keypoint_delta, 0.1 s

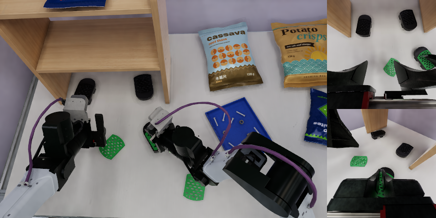R -110 790 342, -75 19 64, 65 0 76, 6. L -290 768 340, 6 59 81, 100 1 -8, 83. Camera 852, -7 88 46, 100 8 0

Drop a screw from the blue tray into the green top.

R500506499505502504496502495 L500500500500500500500500500
